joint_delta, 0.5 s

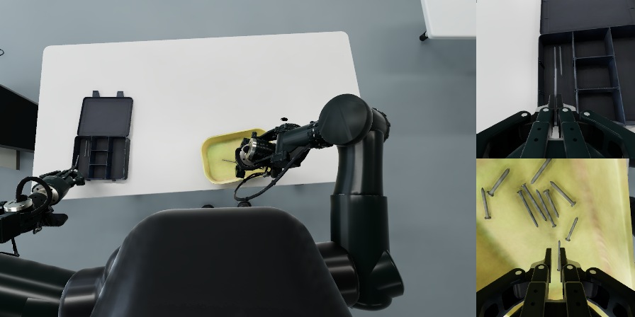R joints 88 -7 -35 94 101 -25 11, 273 -62 41, 7 21 -98, -96 29 -1, 12. L joints -72 68 53 -94 -105 -14 -8, 282 489 71, 53 5 -84, -11 -98 -13, 5. Camera 135 -49 935, 16 -1 -99, -8 -100 0

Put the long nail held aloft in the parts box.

R462551497437498506500501 L605409477595450435525495
